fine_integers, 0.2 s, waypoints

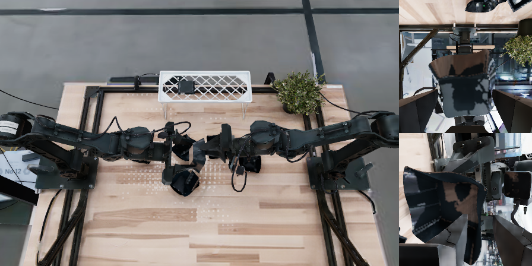R 1 -4 256, -2 98 -19, 11 19 97, 22. L -4 32 225, 1 -97 -25, 100 1 1, 69. Camera -303 10 1049, 41 0 -91, 0 -100 0
137,-425,25579,-1180,-23619,-19390,2246,-406,3167,22493,13821,13931,-10658,6893

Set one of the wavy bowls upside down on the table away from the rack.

224,-1819,25796,-1233,-23660,-19354,2200,-537,4309,22769,13853,13953,-10643,5600
